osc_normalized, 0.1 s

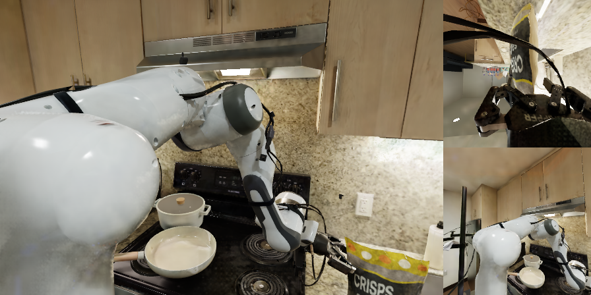R 665 -312 133, 24 -90 -38, 97 26 0, 84. Camera -89 -262 640, 84 50 -21, 51 -86 0

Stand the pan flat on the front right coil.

[-0.022, 0.089, 0.035, 0.000, 0.000, 0.000, -0.90]
